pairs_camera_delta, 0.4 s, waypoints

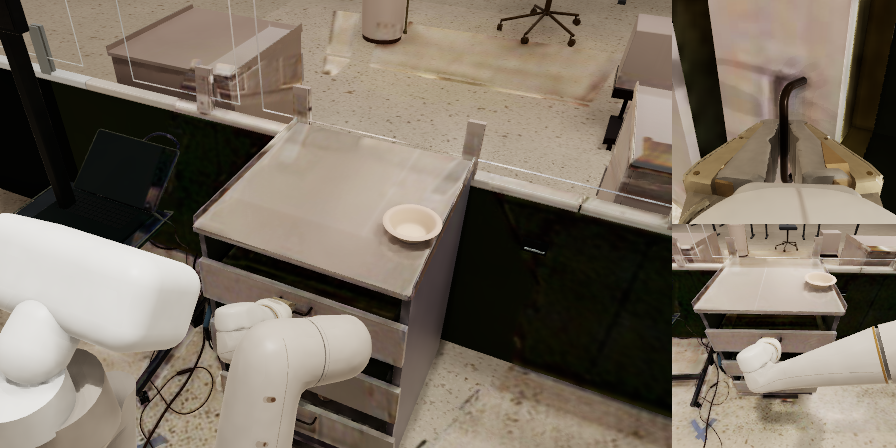R -111 214 1438, 34 -6 94, 24 -96 -14, 2. Camera 1678, 2 -78 -62

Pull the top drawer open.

position x=-18 y=+23 z=-30 rotation rx=+0.2 ry=-0.2 rz=+0.0 grip=-2
